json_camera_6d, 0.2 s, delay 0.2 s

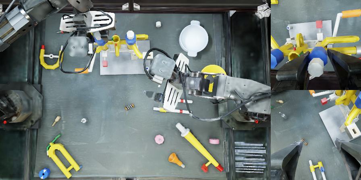R 43 -27 586, -67 -10 73, 34 -92 18, 62. L -112 -156 620, 14 33 93, -99 2 14, 33. Camera 857, 2 -8 -100
{"right": {"position": [0.043, -0.027, 0.586], "rotation": [-0.660, -0.370, -0.653, 0.337, -0.924, 0.182], "gripper": 0.062}, "left": {"position": [-0.112, -0.156, 0.620], "rotation": [-0.032, 0.945, -0.324, -0.989, 0.016, 0.144], "gripper": 0.033}}

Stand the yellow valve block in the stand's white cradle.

{"right": {"position": [0.043, -0.027, 0.587], "rotation": [-0.660, -0.370, -0.654, 0.337, -0.924, 0.181], "gripper": 0.062}, "left": {"position": [-0.109, -0.157, 0.625], "rotation": [-0.007, 0.938, -0.347, -0.993, 0.034, 0.111], "gripper": 0.000}}
